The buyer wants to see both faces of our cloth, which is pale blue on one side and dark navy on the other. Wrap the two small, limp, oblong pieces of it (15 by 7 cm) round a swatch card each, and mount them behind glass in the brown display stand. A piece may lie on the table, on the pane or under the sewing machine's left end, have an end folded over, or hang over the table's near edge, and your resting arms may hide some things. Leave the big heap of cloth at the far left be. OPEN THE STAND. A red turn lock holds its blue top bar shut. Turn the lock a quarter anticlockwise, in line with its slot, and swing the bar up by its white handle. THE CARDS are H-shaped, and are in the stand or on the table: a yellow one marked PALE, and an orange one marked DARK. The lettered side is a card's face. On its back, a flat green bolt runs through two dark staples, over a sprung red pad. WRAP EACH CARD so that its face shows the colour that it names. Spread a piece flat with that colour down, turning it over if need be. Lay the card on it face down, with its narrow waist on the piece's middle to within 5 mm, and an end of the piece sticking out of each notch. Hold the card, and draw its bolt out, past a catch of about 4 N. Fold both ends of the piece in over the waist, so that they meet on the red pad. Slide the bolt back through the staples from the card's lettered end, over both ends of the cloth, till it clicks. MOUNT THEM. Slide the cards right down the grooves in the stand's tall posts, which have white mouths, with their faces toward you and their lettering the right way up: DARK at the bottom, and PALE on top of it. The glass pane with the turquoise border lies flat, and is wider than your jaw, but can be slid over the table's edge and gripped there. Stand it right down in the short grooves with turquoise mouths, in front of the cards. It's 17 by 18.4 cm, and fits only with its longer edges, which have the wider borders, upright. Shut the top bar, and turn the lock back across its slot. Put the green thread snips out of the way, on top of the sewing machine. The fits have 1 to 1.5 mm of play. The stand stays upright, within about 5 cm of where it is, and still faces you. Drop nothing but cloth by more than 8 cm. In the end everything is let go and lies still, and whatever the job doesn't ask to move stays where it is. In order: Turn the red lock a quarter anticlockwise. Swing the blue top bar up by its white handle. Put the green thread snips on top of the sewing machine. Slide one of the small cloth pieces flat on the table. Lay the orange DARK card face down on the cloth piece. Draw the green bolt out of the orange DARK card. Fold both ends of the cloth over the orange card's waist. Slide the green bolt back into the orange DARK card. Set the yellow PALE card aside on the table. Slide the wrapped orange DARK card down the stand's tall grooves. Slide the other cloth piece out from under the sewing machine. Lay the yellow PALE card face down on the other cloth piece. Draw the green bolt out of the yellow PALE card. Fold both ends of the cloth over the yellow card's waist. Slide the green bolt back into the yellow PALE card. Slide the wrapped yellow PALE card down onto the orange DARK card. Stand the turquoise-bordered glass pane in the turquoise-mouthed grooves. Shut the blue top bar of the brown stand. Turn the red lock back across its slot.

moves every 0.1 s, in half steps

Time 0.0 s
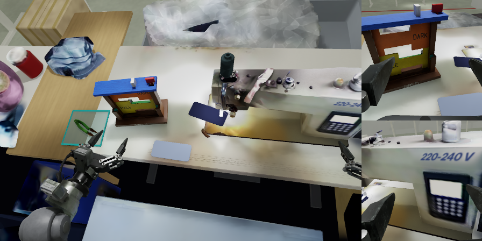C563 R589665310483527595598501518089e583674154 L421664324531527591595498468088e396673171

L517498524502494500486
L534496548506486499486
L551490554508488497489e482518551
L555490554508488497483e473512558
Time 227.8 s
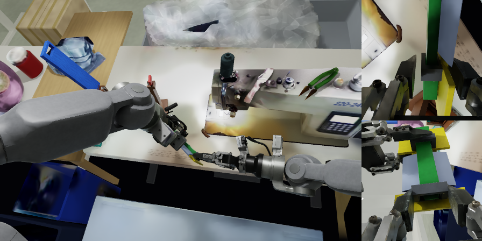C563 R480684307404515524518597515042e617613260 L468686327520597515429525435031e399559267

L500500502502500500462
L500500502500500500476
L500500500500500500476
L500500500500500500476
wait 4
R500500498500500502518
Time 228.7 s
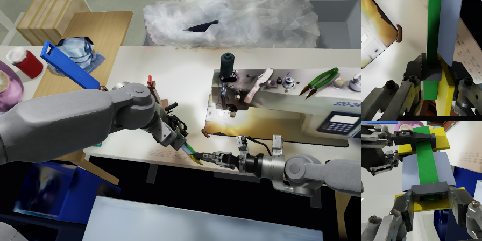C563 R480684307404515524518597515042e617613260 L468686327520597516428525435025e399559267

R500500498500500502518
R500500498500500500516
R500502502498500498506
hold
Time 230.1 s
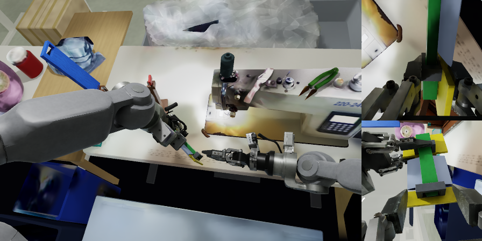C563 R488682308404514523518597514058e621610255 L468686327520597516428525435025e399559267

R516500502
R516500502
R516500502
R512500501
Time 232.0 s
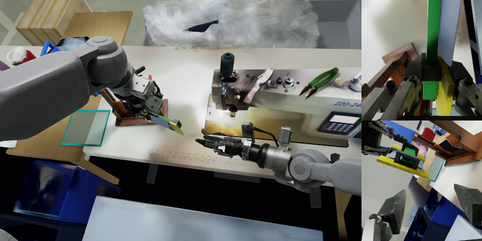C563 R485675319408513537531581550063e619609258 L447670340508599509459511409025e400556264

R480480519527504493505 L451454540495474507490
R480480519524504495500 L453454542495476505490e507502509
R480482517524504495500 L451456542495474505490e507504511
R478480519525504493500 L453458540494472503490
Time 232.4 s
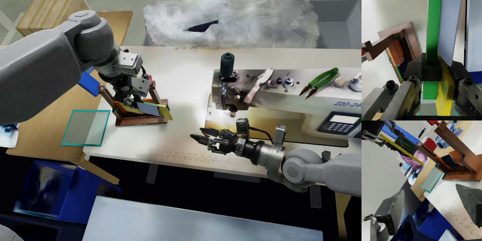C563 R482672323410510542536570561067e616608261 L439662346504600505473506404025e401556265

R480482517523502493500 L455460540497476504490
R480482517524502495500e490508513 L446468539497478504490
R483484522526506495500e489514511 L443474541498478502490
R483482522524506495500 L439478542498476502490
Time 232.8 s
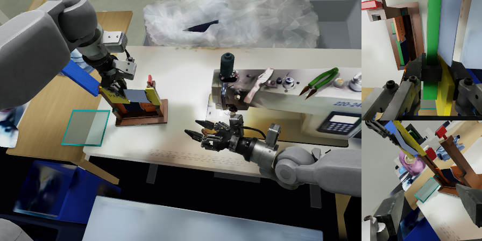C563 R478668328412506547542554573067e613609264 L427656354501600502490502400025e404557269

R480482521523504493507 L441486542498480502490e519508522
R481480525527504493507 L439494546500482502490e521512526
R484484520525504493505e495526507 L441496542502484502490
R483484522527506493500e495536505 L459500547500490502490
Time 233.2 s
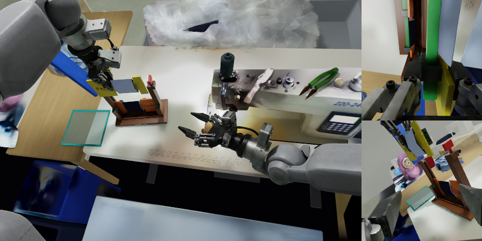C563 R475665332413502550547537580074e610610268 L416655362500600502501502400025e407560274

R482478530530508494500 L478504553
R482484520520504498500 L491504539
R484488516518504496505e493526505 L496502533
R488486520522506495505e496532502 L500502534e531514524
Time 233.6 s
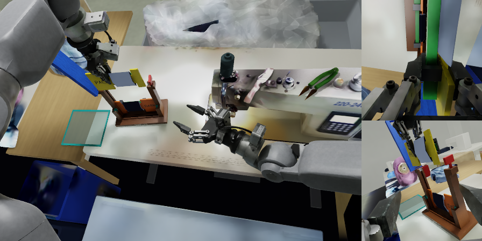C563 R472662337415497553551521584076e608614270 L415656369500600502502502400025e411565280

R489484522520506498500 L502504534e534516528
R490490515514502498500 L493502525
R489490511512502497500e496520502 L494498513
R492490513512504497500e500524498 L499498504
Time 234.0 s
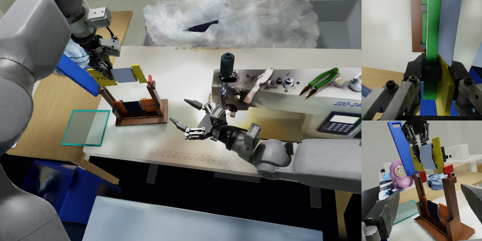C563 R469660339416494554553510584078e606617271 L414657373499600502502502400025e415568283

R494490513512504499500
R494492513512502499500
R491490511512502499500 Le512492499
R493490511512504497500 Le514490500
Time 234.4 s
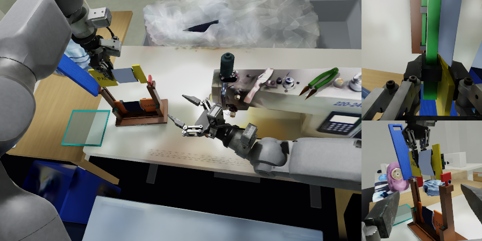C563 R468658342417490555555501584078e605619272 L415657373500600501502501400025e416568284

R495494507506502499500e498512500 L496496502
R498498502e502512498 L498496502
L502498502
hold
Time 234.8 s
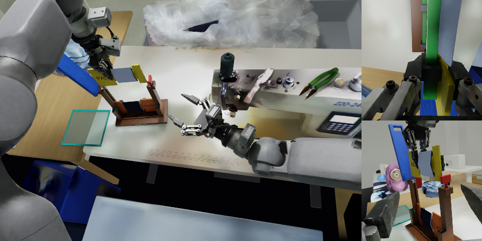C563 R468657342417490555555500583078e605620272 L414657373499600502502502400025e416567284

hold
hold
hold
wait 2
L500506500500498500490
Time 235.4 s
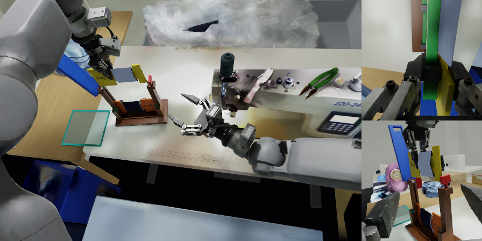C563 R468657342417490555555500583078e605620272 L414657373499600502503502400025e417567284

L498512502
L500510500
L500514498
L500516498
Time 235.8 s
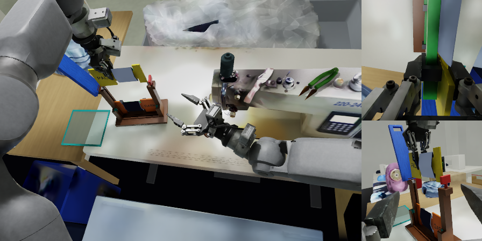C563 R468657342417490555555500583078e605620272 L414658374499600503503503400025e417568284

L500516496
L499518494
L498520496
L497518494e508500503
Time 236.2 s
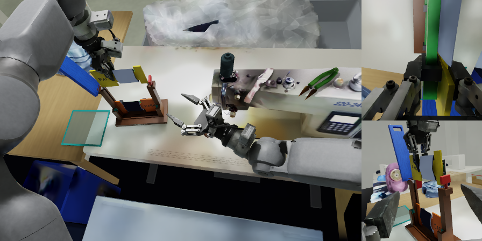C563 R468657342417490555555500583078e605620272 L415660374499600503503503400025e417568284

L497518494e510498503
L498518496
L500512496
L501516496
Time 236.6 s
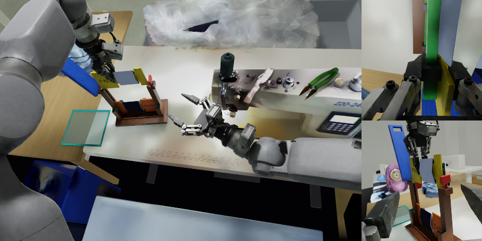C563 R468657342417490555555500583078e605620272 L414662374499600502503503400025e418568285

L501520496
L500516496
L500518496
L500520496
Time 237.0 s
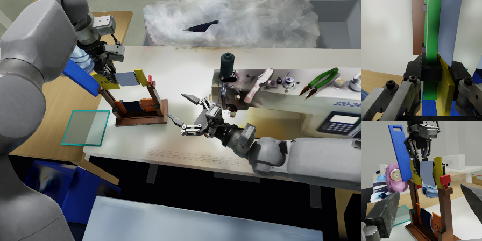C563 R468657342417490555555500583078e605620272 L414664374499600502503502400025e418568285

L500518496
L500512496
L500506496
L500506496
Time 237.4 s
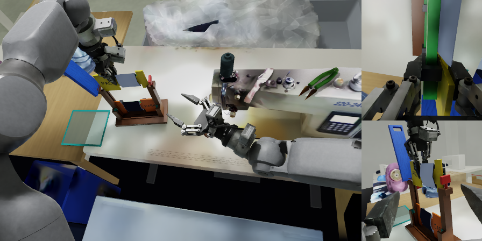C563 R468657342417490555555500583078e605620272 L414665374499600502503502400025e418569285

L500506498
L498504498
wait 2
L500504500
L500508500
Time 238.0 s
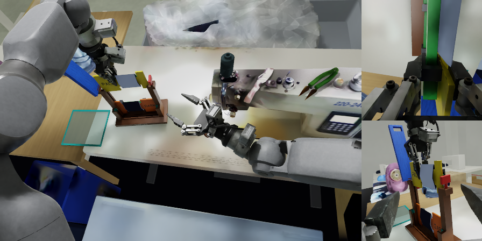C563 R468657342417490555555500583078e605620272 L414666374499600502503502400025e418569285

L500514498
L500516498
L500512498
L500512498
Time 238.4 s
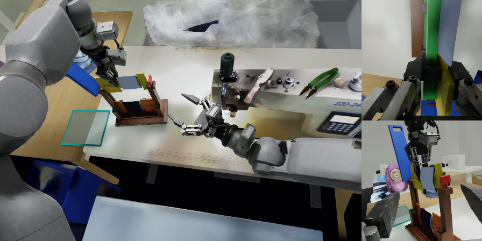C563 R468657342417490555555500583078e605620272 L414668374499600502503502400025e417570286

L500516500
L500514498
L500514498
L500514500
